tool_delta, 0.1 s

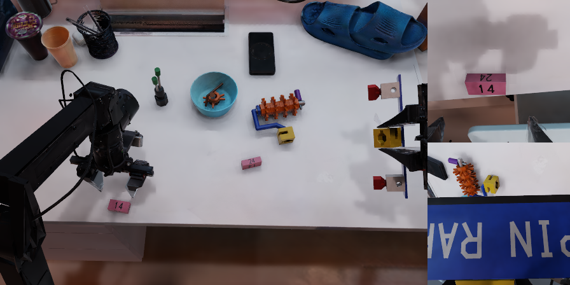R 290 612 321, -51 77 39, 6 48 -87, 34. L -228 772 287, -7 95 -31, 99 2 -17, 65. Camera 843, -2 89 46, 100 3 0

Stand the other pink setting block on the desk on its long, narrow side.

R500500500500500500489 L498500509498497501501
